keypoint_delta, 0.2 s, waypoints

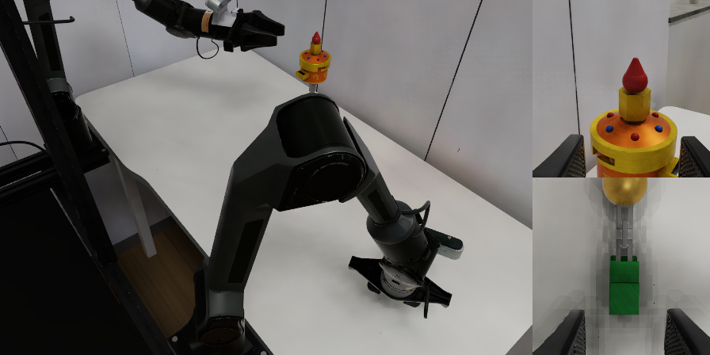R 231 669 411, 17 93 33, 89 0 -46, 35. L 20 392 836, 94 -1 -34, -34 0 -94, 41. Camera 702, 0 69 72, 100 0 0

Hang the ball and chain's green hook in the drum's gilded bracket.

R502508505504500500496500504 L500500500499500496502500504
